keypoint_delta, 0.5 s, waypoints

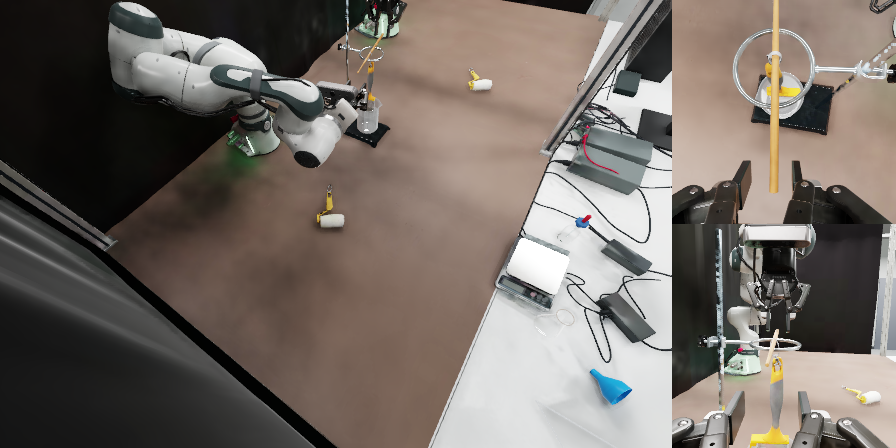R 31 574 892, 41 1 91, 91 -1 -41, 48. L 129 524 1121, -10 97 -23, -92 -1 40, 37. Camera 868, -5 84 54, 100 6 0

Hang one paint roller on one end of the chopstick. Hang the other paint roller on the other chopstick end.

R493447441469613474480614479 L549492588526501463543501532
